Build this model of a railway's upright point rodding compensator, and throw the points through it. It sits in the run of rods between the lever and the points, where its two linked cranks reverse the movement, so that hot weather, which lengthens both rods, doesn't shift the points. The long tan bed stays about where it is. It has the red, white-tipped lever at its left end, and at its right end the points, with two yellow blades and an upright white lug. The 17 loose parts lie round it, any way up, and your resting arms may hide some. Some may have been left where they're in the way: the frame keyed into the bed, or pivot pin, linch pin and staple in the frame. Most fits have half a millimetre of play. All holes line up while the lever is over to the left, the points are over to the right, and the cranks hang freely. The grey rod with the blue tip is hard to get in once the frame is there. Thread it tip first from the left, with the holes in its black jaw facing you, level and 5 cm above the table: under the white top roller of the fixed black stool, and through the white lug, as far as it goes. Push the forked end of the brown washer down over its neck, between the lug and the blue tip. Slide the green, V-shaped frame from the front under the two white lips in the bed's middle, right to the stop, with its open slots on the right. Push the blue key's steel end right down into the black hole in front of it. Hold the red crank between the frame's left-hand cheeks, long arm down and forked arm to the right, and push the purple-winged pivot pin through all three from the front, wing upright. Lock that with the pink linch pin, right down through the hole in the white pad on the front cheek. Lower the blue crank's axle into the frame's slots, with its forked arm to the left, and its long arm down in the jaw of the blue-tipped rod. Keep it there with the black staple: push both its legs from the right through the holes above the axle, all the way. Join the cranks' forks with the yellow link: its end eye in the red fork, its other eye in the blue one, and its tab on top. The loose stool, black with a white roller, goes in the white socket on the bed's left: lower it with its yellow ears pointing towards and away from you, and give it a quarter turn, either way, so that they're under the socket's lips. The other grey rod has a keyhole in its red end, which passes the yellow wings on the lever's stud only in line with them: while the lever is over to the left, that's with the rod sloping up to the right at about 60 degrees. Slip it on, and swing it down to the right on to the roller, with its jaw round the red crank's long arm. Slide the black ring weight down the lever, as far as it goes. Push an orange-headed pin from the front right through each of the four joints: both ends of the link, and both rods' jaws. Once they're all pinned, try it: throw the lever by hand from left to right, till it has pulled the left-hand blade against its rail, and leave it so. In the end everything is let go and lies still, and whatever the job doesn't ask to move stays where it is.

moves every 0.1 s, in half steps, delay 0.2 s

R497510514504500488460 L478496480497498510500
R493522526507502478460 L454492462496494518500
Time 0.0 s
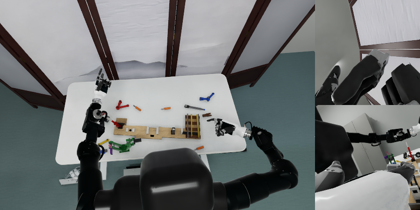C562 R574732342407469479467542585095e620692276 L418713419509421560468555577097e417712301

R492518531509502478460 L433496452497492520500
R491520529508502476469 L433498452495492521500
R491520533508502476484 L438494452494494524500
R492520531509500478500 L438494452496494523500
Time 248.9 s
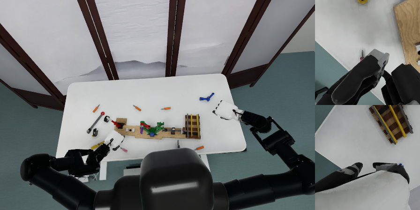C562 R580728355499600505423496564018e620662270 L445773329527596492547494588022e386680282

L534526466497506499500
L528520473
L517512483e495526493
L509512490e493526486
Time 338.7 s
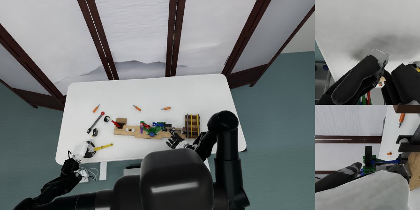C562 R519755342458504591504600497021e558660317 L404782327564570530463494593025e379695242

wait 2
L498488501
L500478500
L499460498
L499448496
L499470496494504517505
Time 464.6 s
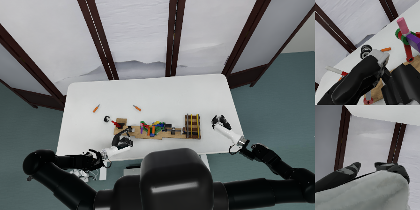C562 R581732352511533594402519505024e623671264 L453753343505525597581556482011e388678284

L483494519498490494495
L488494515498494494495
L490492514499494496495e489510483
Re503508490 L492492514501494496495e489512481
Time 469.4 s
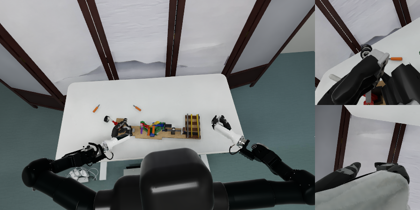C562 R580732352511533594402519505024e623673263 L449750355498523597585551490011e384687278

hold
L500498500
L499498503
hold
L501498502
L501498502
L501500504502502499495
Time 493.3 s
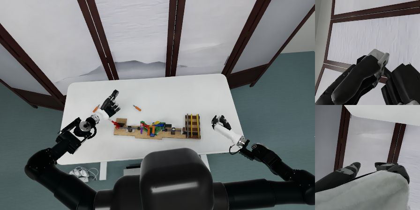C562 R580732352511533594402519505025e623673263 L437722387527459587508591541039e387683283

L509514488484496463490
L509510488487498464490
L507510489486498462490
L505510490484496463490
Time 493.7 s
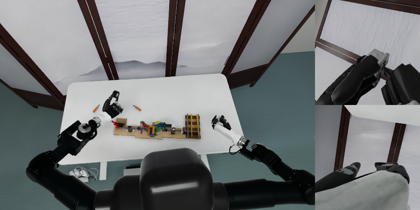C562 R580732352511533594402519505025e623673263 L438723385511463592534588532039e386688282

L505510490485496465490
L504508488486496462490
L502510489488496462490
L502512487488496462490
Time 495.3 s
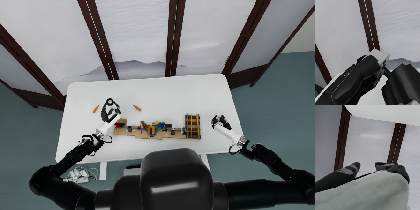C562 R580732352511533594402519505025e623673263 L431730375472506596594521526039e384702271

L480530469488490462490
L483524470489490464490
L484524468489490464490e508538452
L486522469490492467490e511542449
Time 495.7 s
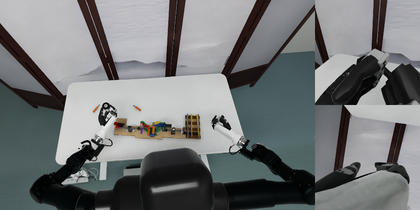C562 R580732352511533594402519505025e623673263 L427734370469521593595497532039e384707264

L495536470489496476490
L503526478494498483490
L507514485496498484490
L508512486495498487490e515532471
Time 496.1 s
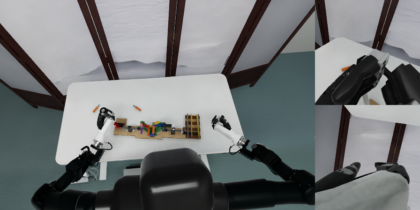C562 R580732352511533594402519505025e623673263 L424738365469533589591481538039e385713256

L506510487496498489490e519536465
L510522481495500487490
L509516484496500489490
L507508489497498491490
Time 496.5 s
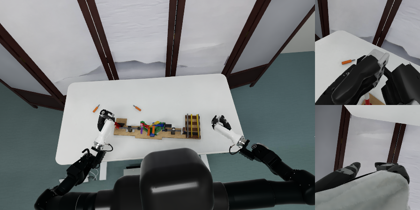C562 R580732352511533594402519505025e623673263 L425740363471538588588475540039e387717252

L505504492499500492490e521528475
L505502496e520528478
L504512494
L504502499
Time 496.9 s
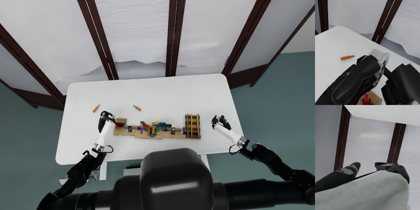C562 R580732352511533594402519505025e623673263 L425741361472540587587471541039e389720249

hold
hold
L504502499500494500490
L504504499498488501490
L508508497497488499490
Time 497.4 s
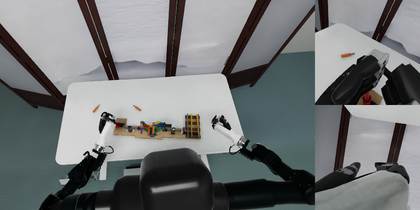C562 R580732352511533594402519505025e623673263 L425742361471541587586471543039e391722247

L508508497499488496490e541544479
L506506498499492498490e535538479
L507508495
hold
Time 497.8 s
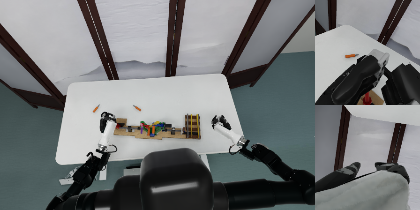C562 R580732352511533594402519505025e623673263 L426743361464542583582471550039e395727246

hold
L504506499
L506512498
L502512499
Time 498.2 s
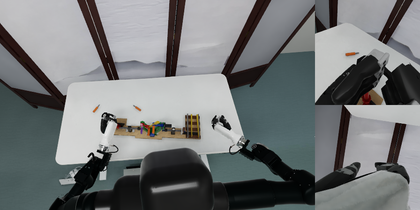C562 R580732352511533594402519505025e623673263 L426743360464542583582471550039e396728245

L500506500e517514489
Le516514490
L501504497
hold
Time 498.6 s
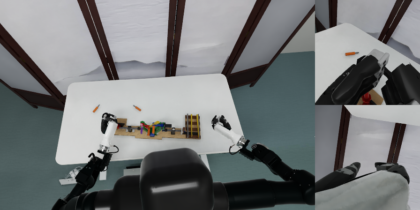C562 R580732352511533594402519505025e623673263 L427745360464541584582471550039e398730244

hold
L503506501
L504510501
L504508501
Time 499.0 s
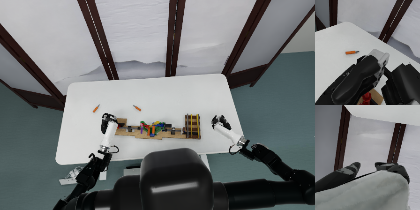C562 R580732352511533594402519505025e623673263 L427745360464542583582471550039e399730244

Le511508496
Le509508495
hold
L502508499
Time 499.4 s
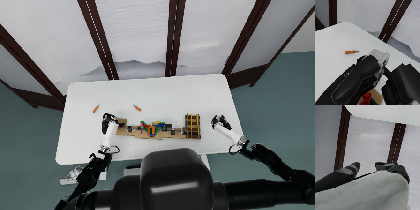C562 R580732352511533594402519505025e623673263 L427746360464542583582471550039e400731244

L504512499
L506512500
L506512500
L506516500e521514492
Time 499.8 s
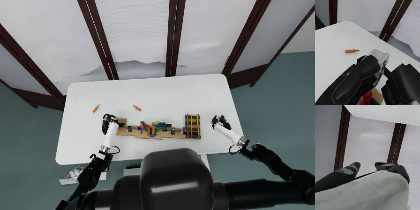C562 R580732352511533594402519505025e623673263 L427747360464542583582471550039e401732243

L506514500e523516492
L502510499
L500504500
hold
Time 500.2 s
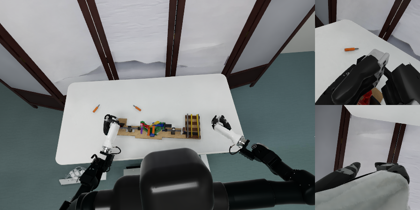C562 R580732352511533594402519505025e623673263 L429749360464542584582471550039e404734243

hold
L504514499
L510528498
L515534499
L515534499
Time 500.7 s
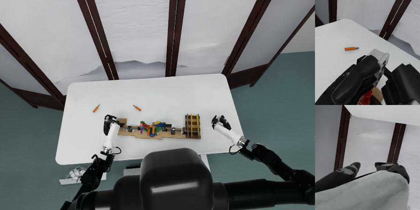C562 R580732352511533594402519505025e623673263 L429751360464541583582471550039e405735243

L513532502
L515532501e532518499
L515528501e533518496
L513526500
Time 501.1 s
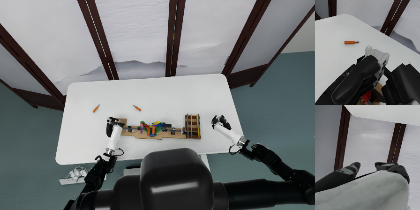C562 R580732352511533594402519505025e623673263 L431759360464541584582472550039e408737243

L508520499
L506512500
L506510500
L507512502e522510496
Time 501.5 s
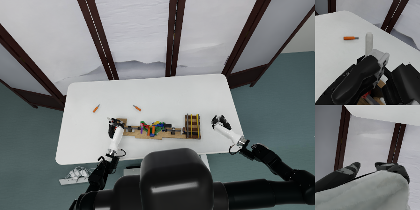C562 R580732352511533594402519505025e623673263 L433763360464542583581471550039e412740243

L509514501e526512495
L508516499
L506512498
L504508499
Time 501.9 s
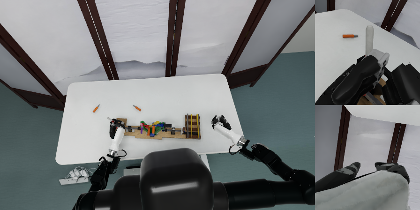C562 R580732352511533594402519505025e623673263 L434765360464542583582471550039e415741243

L504506499
L504506499
L504506499
hold
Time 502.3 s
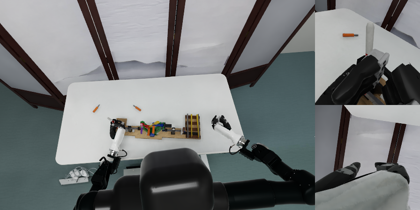C562 R580732352511533594402519505025e623673263 L434766360464542583581471550039e416741243

hold
hold
L500500500499502498520
L500500500499502498520
L500500500500500500515
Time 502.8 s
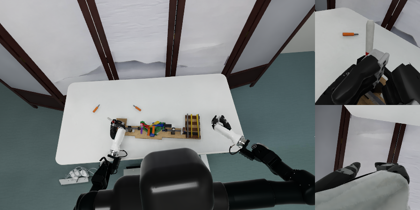C562 R580732352511533594402519505025e623673263 L434766360464542583582471550039e416741243

L498500501500498500505
hold
hold
hold
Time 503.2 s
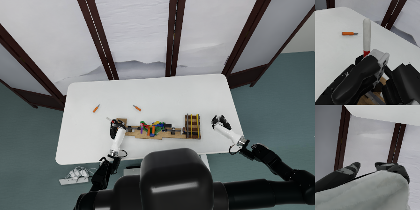C562 R580732352511533594402519505025e623673263 L435766360464542583582471550047e416741243

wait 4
L497488499
L494478496
L488460490
L484450487501500504500
L487458488504506518471
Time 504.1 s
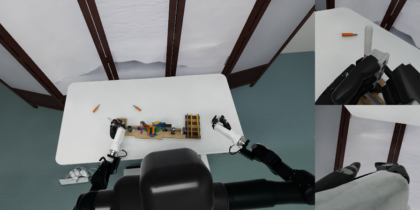C562 R580732352511533594402519505025e623673263 L434762359465543583581470550047e414740242

L488472491507514531471e473484491
L499482496507518536490e473484497
L509484497506518534500
L518482498508522533500
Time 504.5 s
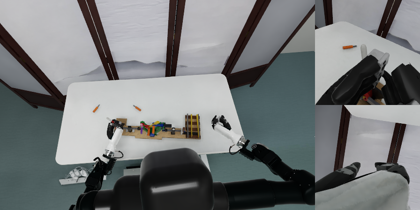C562 R580732352511533594402519505025e623673263 L433755358465534587588480543022e410738240

L521480499510524533500
L523484498507522531500
L525488497507522531500
L528488496510524533500
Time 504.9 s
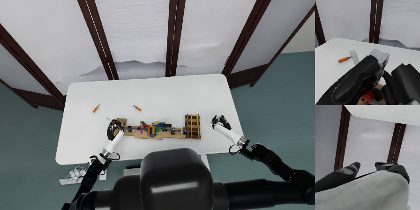C562 R580732352511533594402519505025e623673263 L436753357472522593596500529022e404734241

L526488495510524533500
L523492494507524531500
L524492491507524531500e478482515
L526492490510524533500e480480514
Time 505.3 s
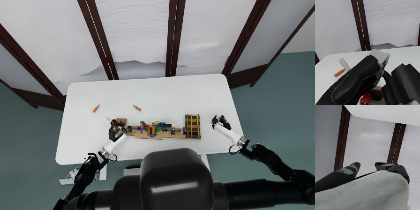C562 R580732352511533594402519505025e623673263 L442751355485512598597521513022e398730244

L524494489509522531500
L519498489509522531500
L517500487508522533500
L513504489508522533500
